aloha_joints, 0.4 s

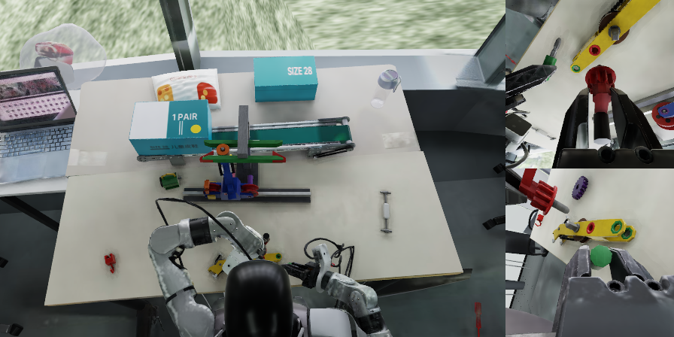R joints 16 -39 -6 -33 79 50 18, 165 -72 49, 41 83 -38, 35 -52 -78, 17. L joints -99 44 -71 -15 8 -50 -77, 202 3 119, 13 -21 -97, 67 73 -7, 17. Camera -30 8 1063, 45 0 -90, -3 -100 -2
[-1.726, 0.774, -1.243, -0.268, 0.146, -0.878, -1.350, 0.21, 0.272, -0.683, -0.108, -0.581, 1.373, 0.879, 0.318, 0.20]

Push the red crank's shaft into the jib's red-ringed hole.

[-1.730, 0.718, -1.308, -0.293, 0.238, -0.896, -1.305, 0.00, 0.272, -0.683, -0.108, -0.581, 1.373, 0.879, 0.318, 0.00]
